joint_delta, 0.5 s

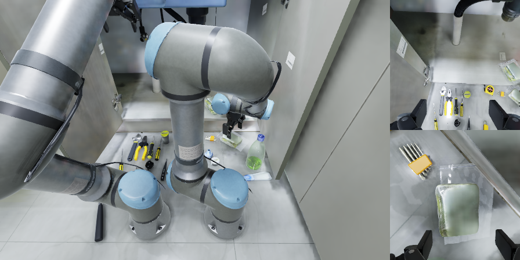R joints 63 -90 133 -137 -98 -71, 409 -232 70, 3 -15 -99, 70 -70 13, 87. L joints 72 -118 84 -82 -81 -17, 369 208 568, 48 2 -88, 2 -100 -1, 88. Camera -344 -41 739, 76 1 -65, 0 -100 -2

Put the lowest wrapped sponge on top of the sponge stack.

R499544522436501499500
